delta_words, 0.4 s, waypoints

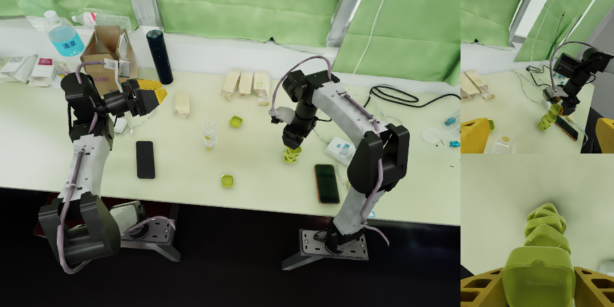R 229 719 443, 2 100 -6, 61 3 79, 44. L -175 518 471, 90 0 43, 37 -52 -77, 78. Camera 852, 2 88 48, 100 -2 0

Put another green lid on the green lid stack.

R right 4 up 4 near 3 tipaway 2 ccw 1 tipleft 1 close 11 L right 0 tipaway 0
